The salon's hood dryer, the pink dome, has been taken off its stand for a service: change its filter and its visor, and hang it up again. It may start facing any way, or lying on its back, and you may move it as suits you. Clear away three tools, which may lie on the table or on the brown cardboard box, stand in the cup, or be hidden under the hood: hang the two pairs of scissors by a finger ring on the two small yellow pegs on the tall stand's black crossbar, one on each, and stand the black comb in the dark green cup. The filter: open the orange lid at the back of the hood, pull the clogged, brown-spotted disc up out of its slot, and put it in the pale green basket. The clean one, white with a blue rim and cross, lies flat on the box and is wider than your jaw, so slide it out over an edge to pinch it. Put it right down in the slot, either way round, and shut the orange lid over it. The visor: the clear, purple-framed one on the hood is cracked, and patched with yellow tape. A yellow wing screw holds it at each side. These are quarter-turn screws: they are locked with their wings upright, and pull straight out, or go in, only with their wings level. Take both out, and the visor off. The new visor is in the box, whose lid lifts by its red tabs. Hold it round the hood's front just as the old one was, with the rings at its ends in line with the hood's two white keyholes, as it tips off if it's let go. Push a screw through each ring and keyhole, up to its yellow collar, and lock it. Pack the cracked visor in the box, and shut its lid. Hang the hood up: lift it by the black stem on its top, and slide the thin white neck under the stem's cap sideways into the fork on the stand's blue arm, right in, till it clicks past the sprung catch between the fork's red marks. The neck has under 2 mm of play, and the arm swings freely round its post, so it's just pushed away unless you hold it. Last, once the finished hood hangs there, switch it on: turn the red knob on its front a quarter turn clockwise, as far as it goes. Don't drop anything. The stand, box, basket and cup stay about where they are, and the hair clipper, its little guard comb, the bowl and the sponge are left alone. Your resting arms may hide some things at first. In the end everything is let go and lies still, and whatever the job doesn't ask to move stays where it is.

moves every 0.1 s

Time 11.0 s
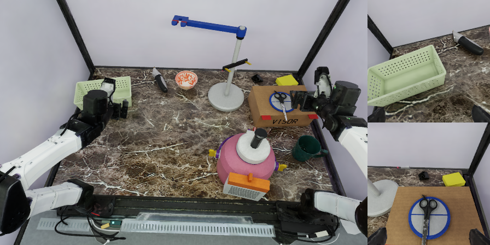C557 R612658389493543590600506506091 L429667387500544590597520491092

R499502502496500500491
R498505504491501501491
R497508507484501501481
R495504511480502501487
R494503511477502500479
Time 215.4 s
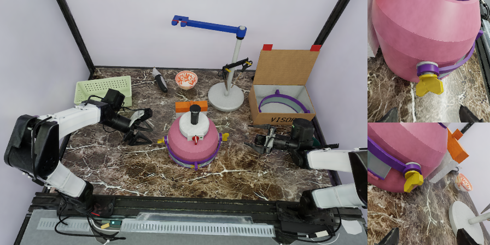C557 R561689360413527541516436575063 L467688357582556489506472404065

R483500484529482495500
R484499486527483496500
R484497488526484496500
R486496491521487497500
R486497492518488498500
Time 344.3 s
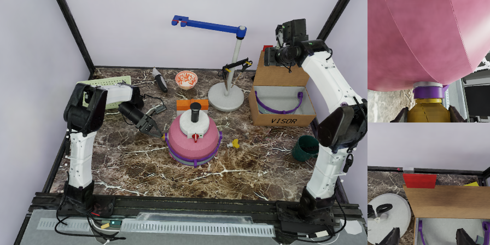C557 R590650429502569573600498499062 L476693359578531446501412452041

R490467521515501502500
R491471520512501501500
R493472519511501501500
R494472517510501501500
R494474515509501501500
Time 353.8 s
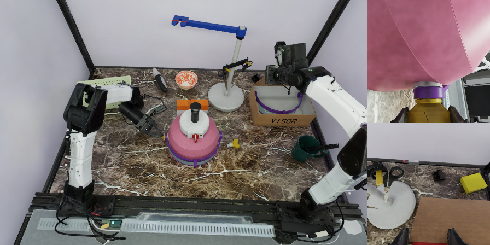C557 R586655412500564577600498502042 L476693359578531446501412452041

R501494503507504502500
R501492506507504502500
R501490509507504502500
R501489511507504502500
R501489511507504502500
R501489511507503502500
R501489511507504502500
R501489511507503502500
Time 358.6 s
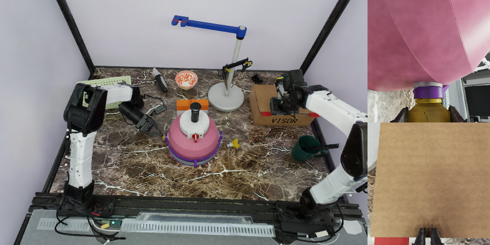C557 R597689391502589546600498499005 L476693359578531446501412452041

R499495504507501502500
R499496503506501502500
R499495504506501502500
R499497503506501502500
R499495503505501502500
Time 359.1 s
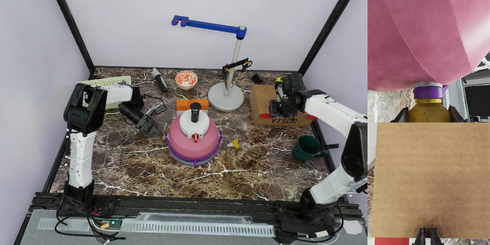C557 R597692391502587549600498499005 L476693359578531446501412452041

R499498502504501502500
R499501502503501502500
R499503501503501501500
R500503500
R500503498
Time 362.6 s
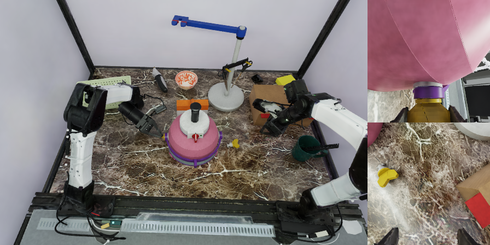C557 R581690370465590524560502580064 L476693359578531446501412452041

R476503488504467509500
R476506490504467511500
R475510491503468512500
R475511491504468513500
R475510493505469515500
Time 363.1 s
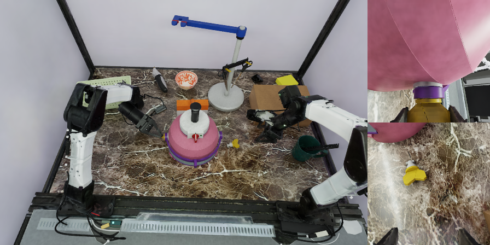C557 R574696365451587509529507595065 L476693359578531446501412452041

R476507496506471516500
R477506498507473516500
R479503501508478515500
R480500503508481514500
R481499505508487512500
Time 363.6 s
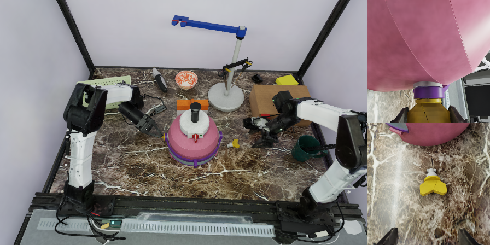C557 R568702361440580493500509600065 L476693359578531446501412452041

R482499507507491510500
R484499508507495508500
R486499509506496507500
R487499509505497506500
R487499510504498506500
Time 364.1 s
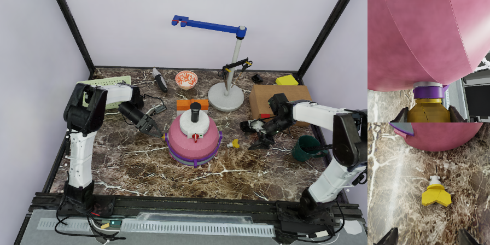C557 R565705361438578492495506600065 L476693359578531446501412452041

R487500509504499506500
R489498508504499506500
R491496509503500506500
R492493510503500505500
R493492510503500505500
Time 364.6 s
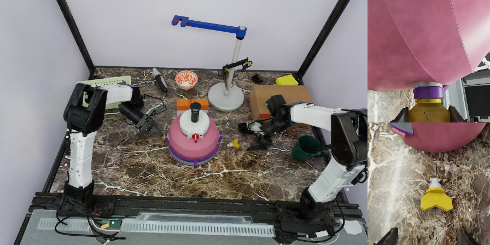C557 R564707361438578492494505600065 L476693359578531446501412452041

R493492509503500505500
R493492509503500505500
R494493509503500505500
R495494507502500504500
R497495506
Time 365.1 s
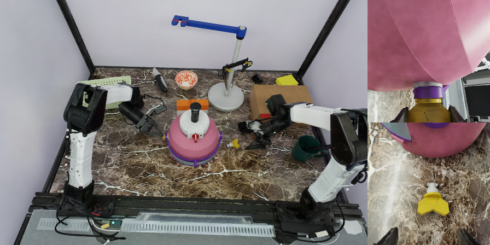C557 R562706362435576493494503600065 L476693359578531446501412452041

R498495505
R500496505
R500497504
R501499502
hold
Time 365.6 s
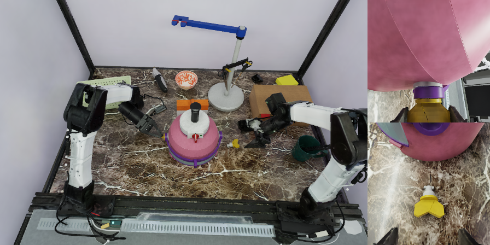C557 R561705363434575494494502600065 L476693359578531446501412452041

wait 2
R496506499
R492511499498500499500
R489514499
R488516497497500499500
R489513498
R493509499
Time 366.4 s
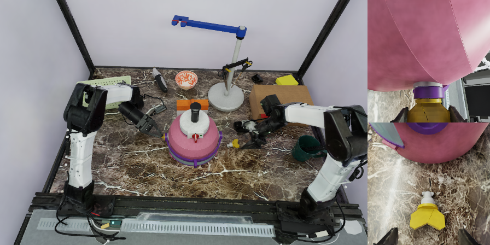C557 R558708363434575492493504600065 L476693359578531446501412452041

R495509498499501499500
R495509497
R494511496498501498500
R494512495498501498500
R495512495498501498500
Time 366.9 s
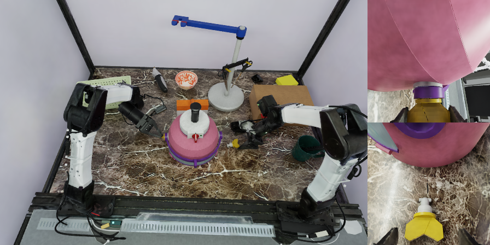C557 R555710364434574493494505600065 L476693359578531446501412452041

R498510495
R500509495
R502508494
R502508493498500498500
R502509493498500498500
R502509493498500498500
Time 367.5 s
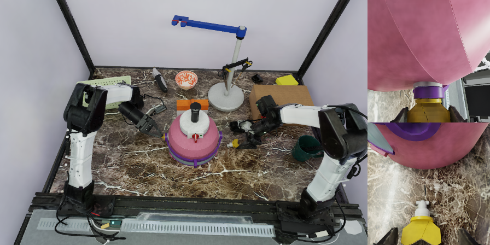C557 R555710365433574493495505600065 L476693359578531446501412452041

R502508493
R502506494
R502503498
R502501500
hold
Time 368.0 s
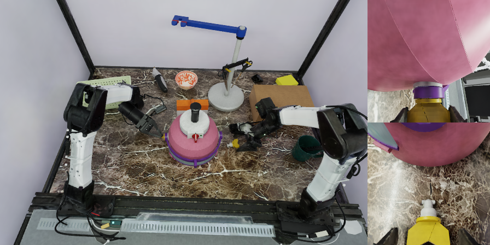C557 R555712363434575492495507600065 L476693359578531446501412452041

hold
hold
hold
R500500500500500500469
R500499501500500500469
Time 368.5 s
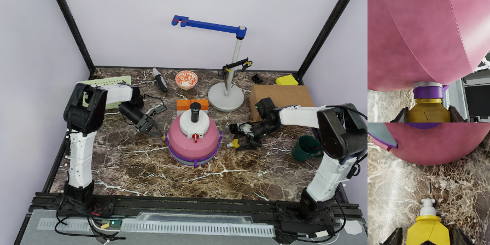C557 R555712363435575492495506600056 L476693359578531446501412452041

R500499500500500500479
R500499500500500500493
R500499500500500500493
R500499500500500500493
R500493500
R500488500
R500481501
R499475502
R499475503
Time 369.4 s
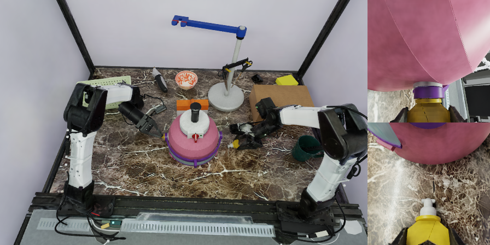C557 R556711362435576490495508600042 L476693359578531446501412452041

R498477505503500501490
R498482505503500501490
R498486504
R497486505502500501504
R497486505503500502500
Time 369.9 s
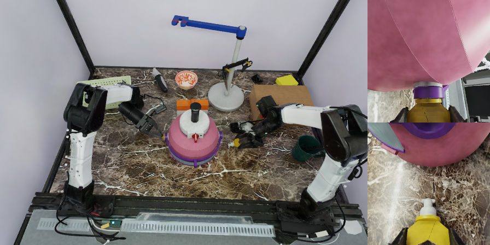C557 R556709362436576491495508600042 L476693359578531446501412452041

R497487505503500502490
R497490504
R498495502
R499499501500500501504
hold
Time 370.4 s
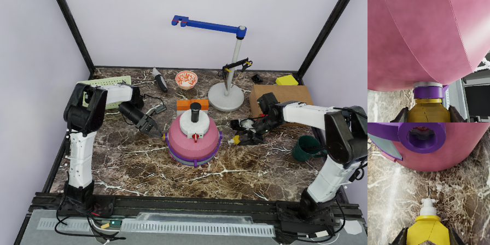C557 R555706363435576493495505600042 L476693359578531446501412452041

R499502498499500500490
R499502498
R500501499
R500501499499499500504
hold
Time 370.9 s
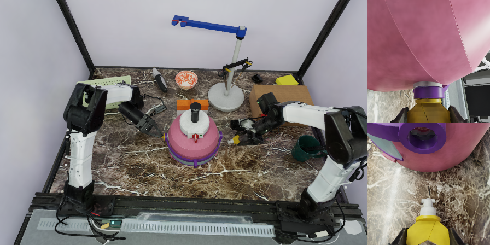C557 R555706363435576493495506600042 L476693359578531446501412452041

R500501499499499500490
hold
hold
R499501501500500501504
hold
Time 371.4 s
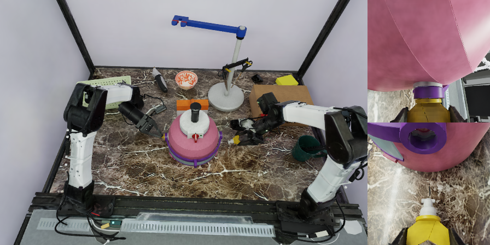C557 R555706363435576493495506600042 L476693359578531446501412452041

R500502500500500500490
hold
R500496500500500505490
R500491500501500509504
R500483499501500516500
